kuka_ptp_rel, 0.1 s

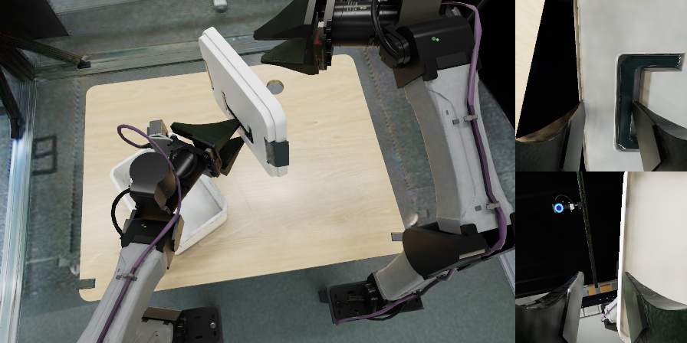R joints 5 102 119 -44 -62 69, 378 -29 446, 34 92 -21, -10 -18 -98, 42. L joints -15 69 37 24 23 -97, 338 34 265, 77 -62 -12, 21 6 98, 49. Camera 50 35 826, 34 -5 -94, -15 -99 0

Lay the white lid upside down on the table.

R: PTP_REL {A1 0.05, A2 -0.05, A3 -0.12, A4 0.08, A5 0.02, A6 0.02}
R: GRIP(41.7)
L: PTP_REL {A1 0.01, A2 0.05, A3 -0.02, A4 0.10, A5 0.08, A6 -0.18}
L: GRIP(5.8)
